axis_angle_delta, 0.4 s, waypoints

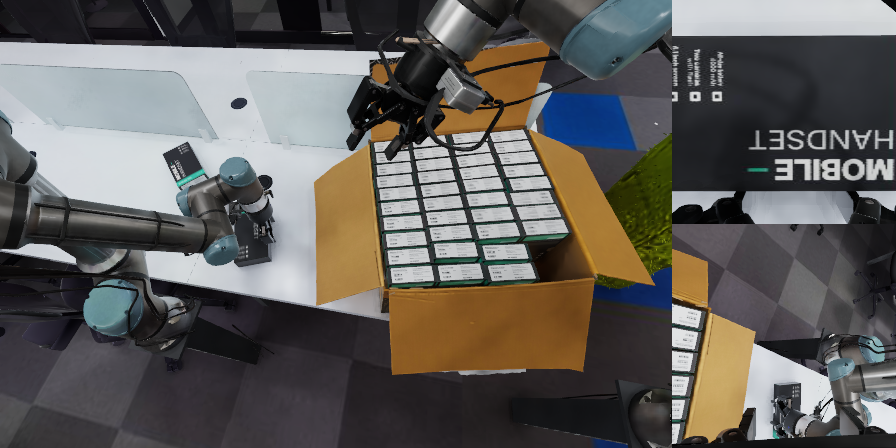R 278 68 505, -27 50 -82, -32 76 57, 71. L 339 397 19, 0 0 -100, 94 35 0, 71. Camera -62 20 879, 46 18 -87, 19 -98 -10

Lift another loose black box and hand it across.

right position: 0.1 0.0 0.0; rotation: 0.48 0.81 -0.33 0.3; gripper: 7.1
left position: -1.1 3.2 0.1; rotation: 0.14 0.02 -0.99 1.2; gripper: 7.2
